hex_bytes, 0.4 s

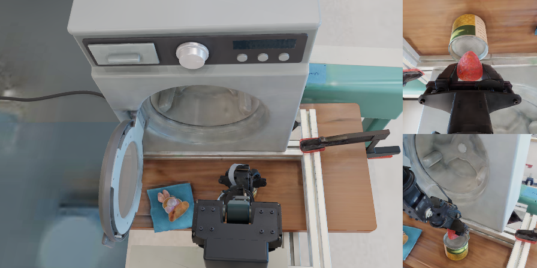R 21 829 273, 6 83 56, -100 1 9, 37. Camera 923, -8 91 41, 100 9 0

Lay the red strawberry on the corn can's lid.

8407F886680B8497FE8CC
